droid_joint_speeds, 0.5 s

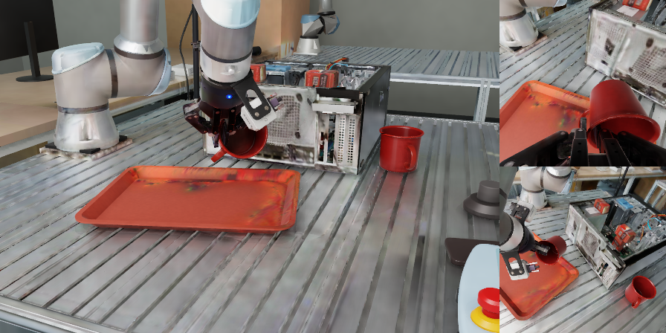R joints 49 -72 100 -85 -80 9, 429 -139 111, -31 50 -81, 81 59 5, 14. Camera 796 -886 352, -36 87 -34, 92 38 0

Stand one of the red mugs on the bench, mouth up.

[-0.05, -0.57, 0.59, -0.56, 0.08, -0.88, 1.00]
